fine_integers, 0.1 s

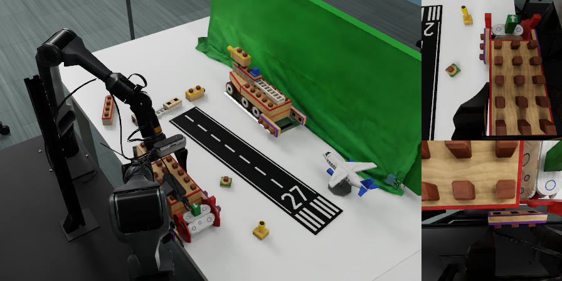R 86 -164 48, 13 0 -99, 1 -100 0, 77. L 180 -50 77, 0 -54 -84, -100 -1 0, 95. Camera -192 -832 994, 41 62 -67, 84 -55 0
8562,-16360,4791,-31336,-121,-2093,7651,17970,-4970,7712,19055,-18836,5591,9546

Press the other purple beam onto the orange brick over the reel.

8947,-16185,4893,-31314,-65,-2007,3496,17971,-4957,7713,19069,-18837,5599,5446
